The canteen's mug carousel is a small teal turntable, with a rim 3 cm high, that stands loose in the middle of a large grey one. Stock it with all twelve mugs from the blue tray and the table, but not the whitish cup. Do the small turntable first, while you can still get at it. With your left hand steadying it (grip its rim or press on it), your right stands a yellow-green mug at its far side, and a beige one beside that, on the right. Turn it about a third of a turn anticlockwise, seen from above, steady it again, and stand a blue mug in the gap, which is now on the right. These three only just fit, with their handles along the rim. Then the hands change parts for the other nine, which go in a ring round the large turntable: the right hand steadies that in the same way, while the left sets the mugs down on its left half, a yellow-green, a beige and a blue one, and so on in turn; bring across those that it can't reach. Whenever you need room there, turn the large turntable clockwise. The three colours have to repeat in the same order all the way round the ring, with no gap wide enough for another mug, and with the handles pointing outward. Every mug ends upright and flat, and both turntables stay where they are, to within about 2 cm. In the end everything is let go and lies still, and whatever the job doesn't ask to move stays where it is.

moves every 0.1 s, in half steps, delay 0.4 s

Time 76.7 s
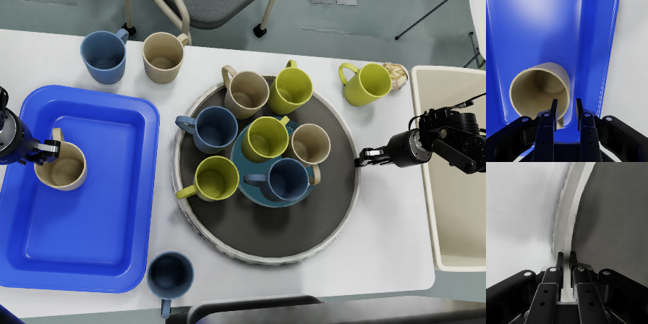C572 R623712303475597498403475494010e639601266 L448687288506600500600494497025e441576253

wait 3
L500518500
L500534500
L502542496
L502542496
L502536496
L502528496
L504516500500502500475
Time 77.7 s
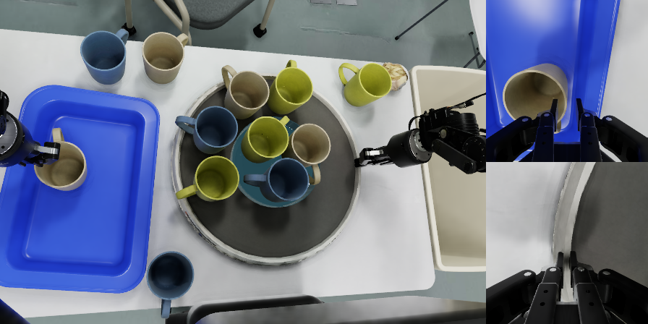C572 R623712303475597498403475494010e639601266 L447691288505600500600495498025e441578254

L502506500500502500475
L502498502500502498486
L502496500500500498494
L500498500500500500494
L500500502500500500494
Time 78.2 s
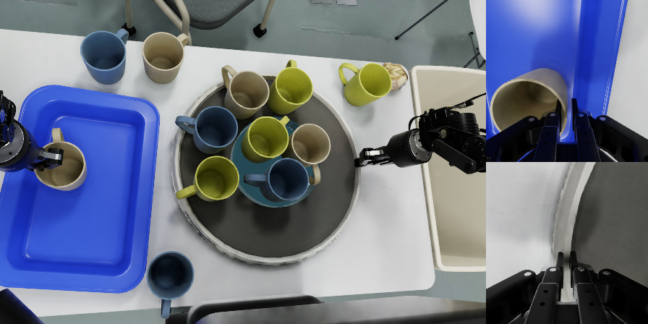C572 R623712303475597498403475494010e639601266 L447698287505600500600495497010e443583256

hold
hold
hold
hold
hold
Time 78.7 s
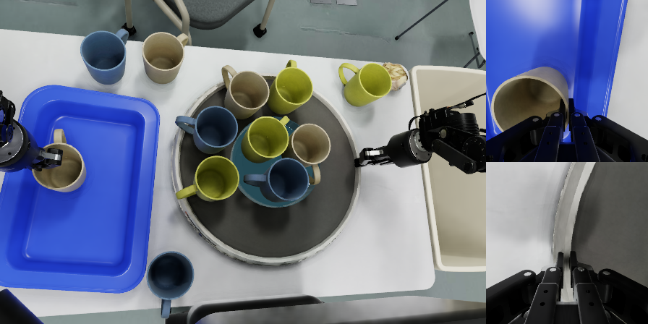C572 R623712303475597498403475494010e639601266 L447697287506600500600494497007e443583256

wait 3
R501500486496506500500
R502500470494512500500
R503500454490520499500 L500486500
R501500444486524501500 L500472500
R498500440488526501500 L498454502
R496500440490528501500 L496444502
R492500437492528502500 L500446504502494500494
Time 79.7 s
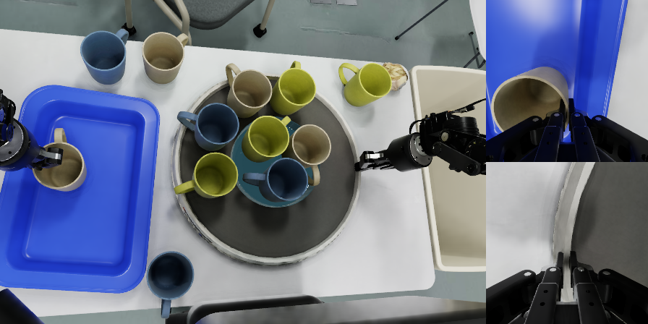C572 R623712299476597497403476501010e642600266 L448697287506600500600494497007e443582255

R488500439494528502500 L504452504502488500494
R484500439494528502500 L530474504502474500494
R482500439494528502500 L552492507502464500494
R478500441494528504500 L578500505500464500494
R476500440492526506500 L590500507500464500494
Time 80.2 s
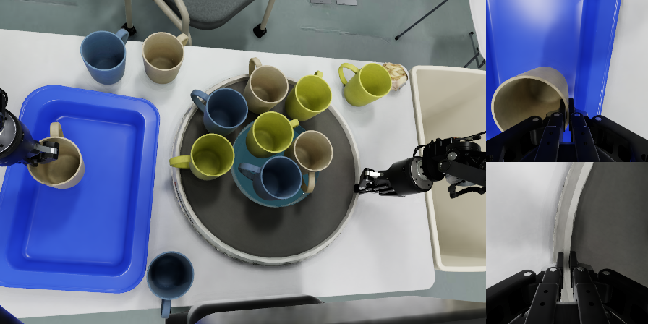C572 R622712285473596495407476527009e650596261 L448686287506600500600494499007e441575252

R471500444490526505500 L598500506498468498494
R469500446490526505500 L596500506498470500494
R465500448492526506500 L596500506498472500494
R463500450492528506500 L598500504498474500494e561488546
R459500451494528506500e514520475 L596500502498474500494e571484546
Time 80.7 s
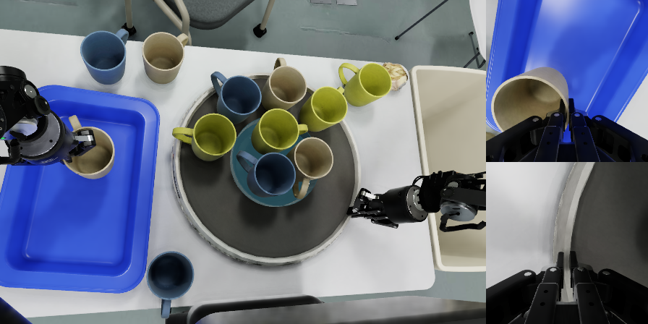C572 R616712271470595497417475550009e656595256 L465684289506600503595494532007e444573255

R457500453498528504500e512524473 L600494508500476500494
R455500457498530502500 L598496506500474500494
R453500457498530502500 L594498500500472502494
R446500461498528502500 L594500496498472502494e578498531
R446500463498528502500 L594500496498470500494e584496529
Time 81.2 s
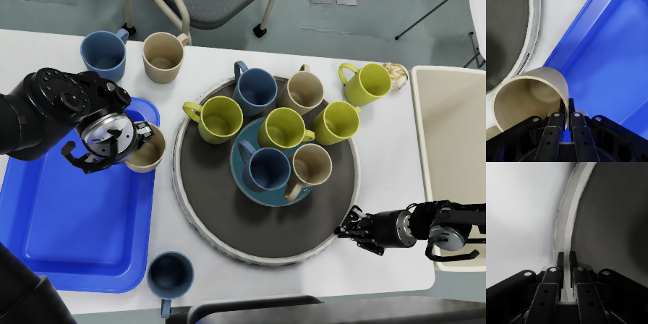C572 R607712259466594500433476570009e658599252 L489684291506600503582494558007e457572265

R454500471498522504500 L588494507502470502494
R461500478500516504500 L582496503500468500494
R479500489500508502500 L556500499498472500494
R490500493 L536502496498476502494e542498507
L518500497500482502494e536488502
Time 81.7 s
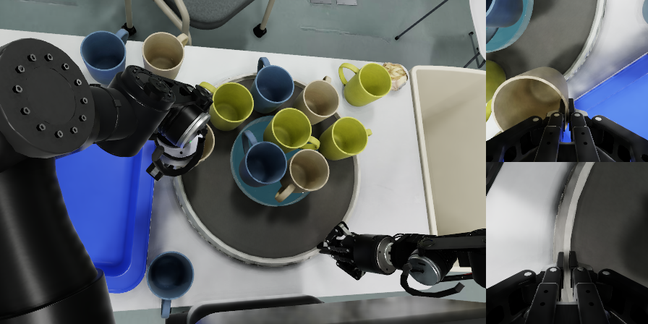C572 R595712251466594508454476585009e658606248 L513683292504600505561494579007e473573272

L512496503502488502494
L502498502500494502494
hold
hold
hold
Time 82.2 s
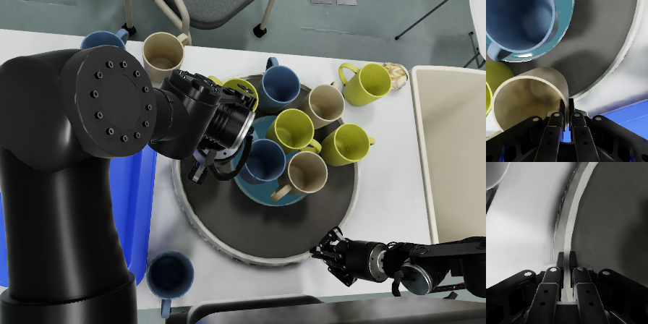C572 R592712249466593510459475588009e657609246 L525683293503600505542494590007e483574274

hold
L500518504
L503538510500502498494
L502548502
L500546496
L500536496
L500528496
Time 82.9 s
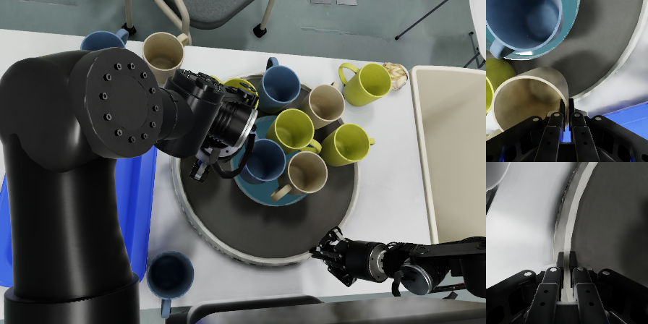C572 R592712249466593510459475588009e657609246 L525684294503600506541494591007e484575275

L500516498500500500520
L500506496500500500520
L500500498500500500516
L498500498
hold
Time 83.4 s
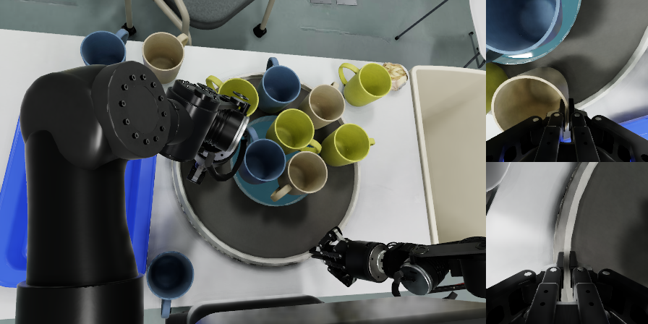C572 R592712249466593510459475588009e657609246 L525693295503600505542494591008e486582275

hold
L498476498
L498452500
L491440479498512496500
L481442451496526492500
L463464412492532492500
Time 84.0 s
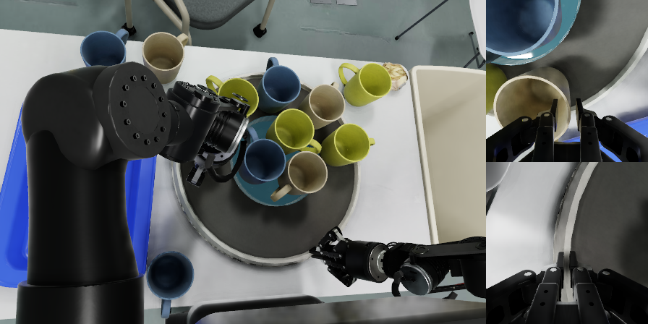C572 R592712249466593510459475588009e657609246 L525693294503600505542494591025e485581275

L451486387491532491500e453460481
L448500369489532491500e455478483
L452502371491530491500
L454508367489528491500
L454512365489528491500
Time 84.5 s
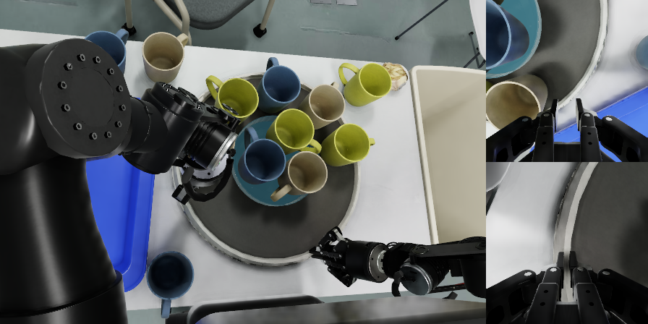C572 R592712249466593510459475588009e657609246 L520683279508600499558496581025e477571273

L459514375489530491500
L463516388488528493500
L477518422490524493500
L487516449490522493500
L495510478496512496500
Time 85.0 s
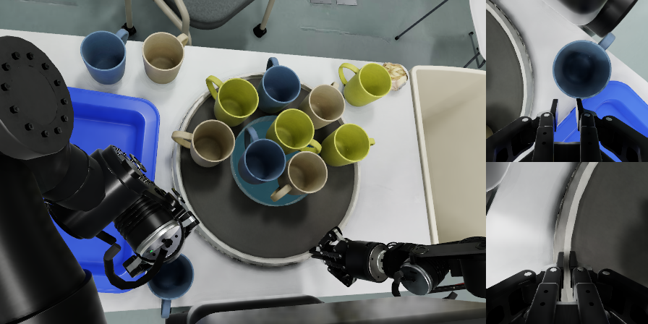C572 R592712249466593510459475588009e657609246 L506685243514598486581497559025e468571270

L498504494
hold
hold
hold
L500518500
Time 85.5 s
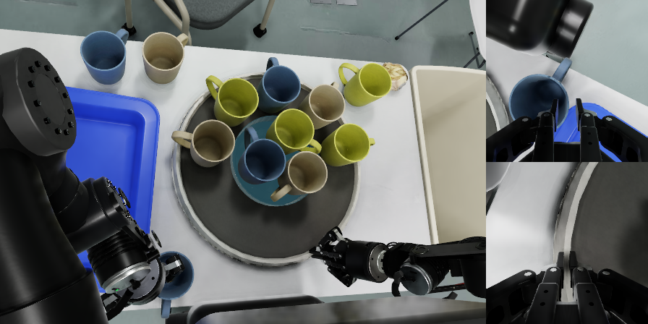C572 R592712249466593510459475588009e657609246 L503688232515597479588496547025e468576271

L498534500
L498540498
L500540496
L500534498
L500528498
L500514498500500500475
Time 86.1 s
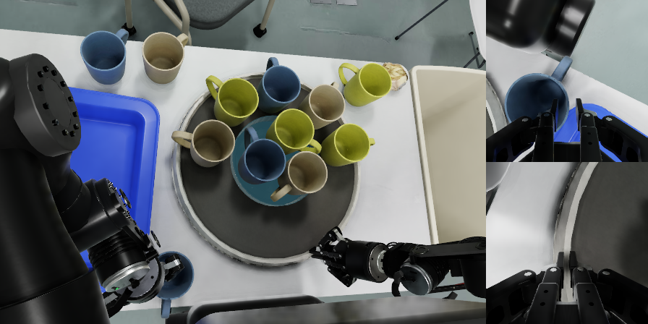C572 R592712249466593510459475588009e657609246 L502693232515597479588496547025e469580272

L500504498498500500475
L500498500500500500486
L498498502500500500494
L500498502500500500494
L500498504500500500494
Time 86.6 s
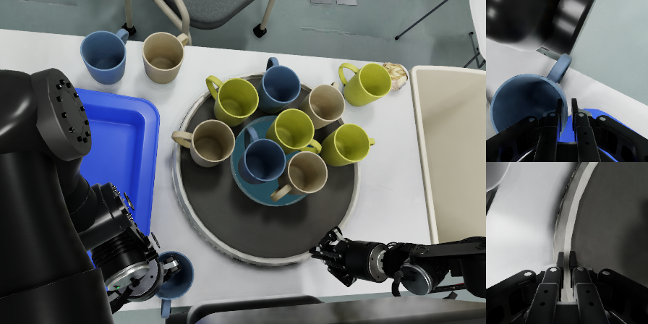C572 R592712249466593510459475588009e657609246 L503698232516597479588496547010e469586273

hold
hold
hold
hold
hold
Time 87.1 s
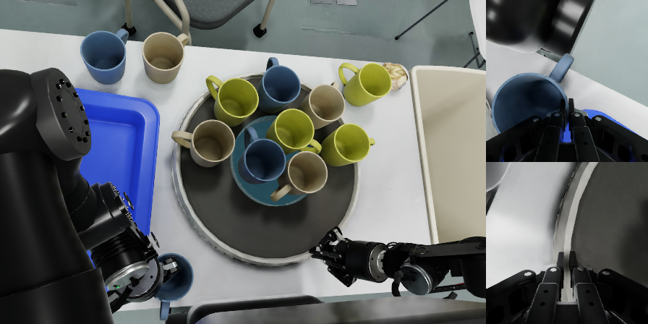C572 R592712249466593510459475588009e657609246 L502698231516596478588496547006e469585273

hold
L500476500
L500452500
L502434508502506500494
L501426516502510500494
L516450559504532500494
L532478602504554498494
L550494631506560498494
L558498634506556500494
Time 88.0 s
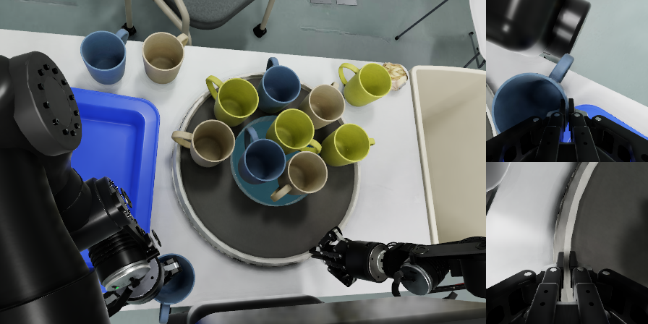C572 R592712249466593510459475588009e657609246 L502688231514596477589497545006e470576272

L564500630506558500494
L566500626504558502494
L562500604502554502494e563546512
L553502583500552500494e552554509
L531506546498538500494
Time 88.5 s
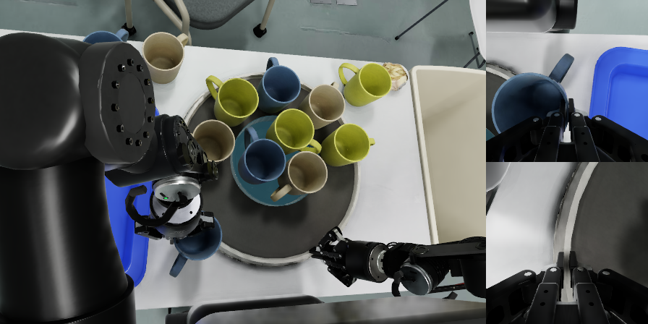C572 R592712249466593510459475588009e657609246 L513683258505596474600495502006e484566272

L521506521498526500494
L510504503498514500494
L504504498
L502502496
L502502496
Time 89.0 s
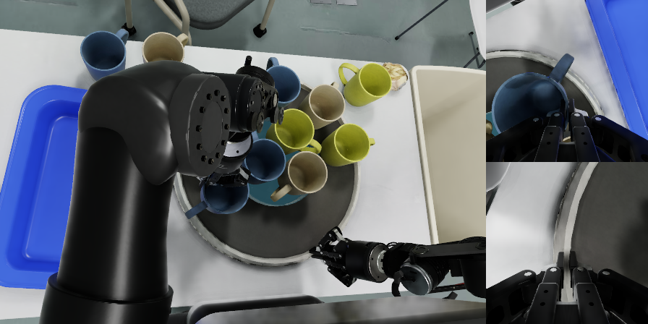C572 R592712249466593510459475588009e657609246 L524682280493597476592496460006e497574274

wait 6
L502518504
L504538506
L502546500
L498544496
L498534496
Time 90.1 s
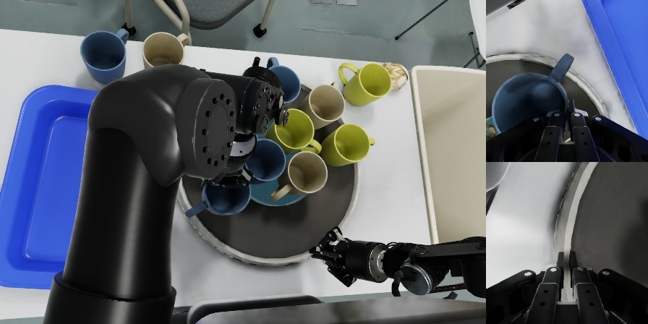C572 R592712249466593510459475588009e657609246 L525683280492597476590496456006e499577274

L498526496
L498512498498500502520
L498504498498500502520
L498502500500500500516
hold
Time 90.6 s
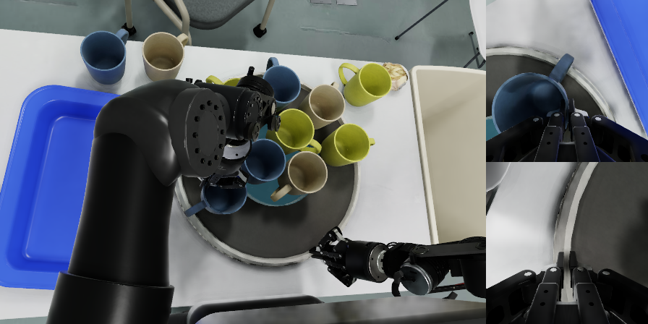C572 R592712249466593510459475588009e657609246 L526692281493597476590496456006e498586275

hold
hold
hold
R500500500500500500517 L500484500
R500500500500500500517 L500468500
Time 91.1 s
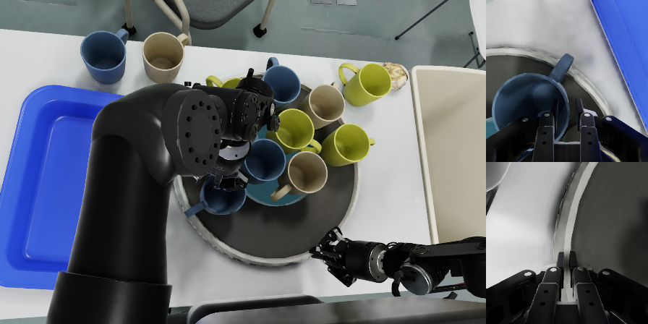C572 R592712249466593510459475588009e657609246 L526693281492597475590496456025e498588275

R502480496500500500511 L500452506
R505458490 L498444506
R514450507500518504500 L500450506
R519452523502536508500 L500460508e510458495
R534452560501550512500 L498478506e514472495
R547448585499558516500 L500490504
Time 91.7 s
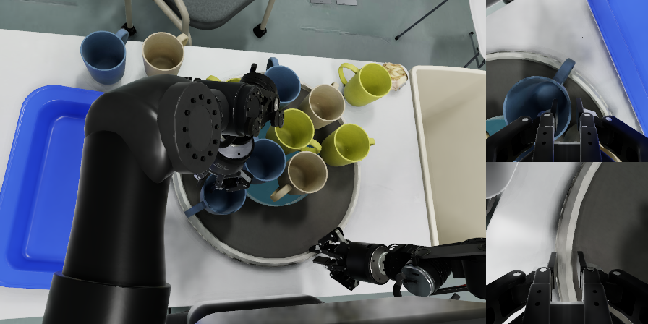C572 R592709247465593509459476588025e658608245 L526687280492596474590496456025e497583275

R557448612503556514500
R561450614503552512500
R563454622505548510500
R560454626505546512500
R558458626505544512500
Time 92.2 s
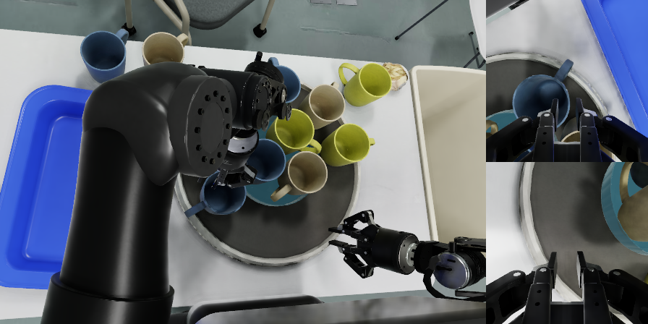C572 R597696260461589522498475597025e666598238 L525680281492596475590496456025e498576274

R560460628505544512500
R556466630505544512500
R554470630507542512500
R548478629507542514500
R548486631505544516500
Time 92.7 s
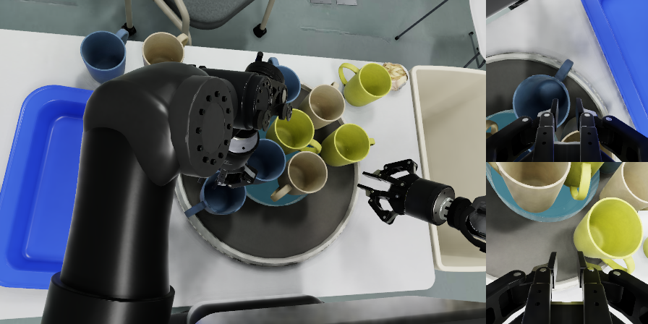C572 R611686289464584540542477588025e669590236 L525680281492597475590496456025e498575274

R546494631505546518500e468552534
R544500631507548518500e458560540
R541512621505554520500
R537516616505556522500
R522514594507550522500
